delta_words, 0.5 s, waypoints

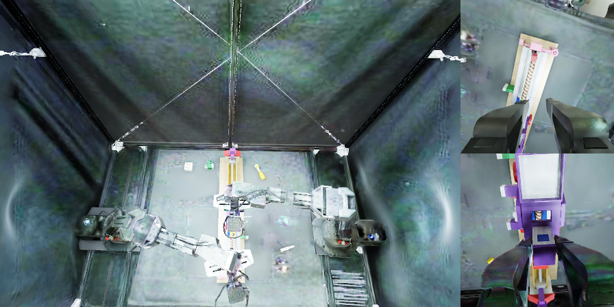R 33 1001 268, -1 100 -1, -100 -1 1, 22. L 14 972 69, 1 100 4, -97 2 -26, 21. Camera 1216, 2 89 45, 100 -2 0

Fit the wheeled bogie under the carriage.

R left 1 down 13 near 3 tipaway 0 close 22 L right 0 tipaway 0 close 1
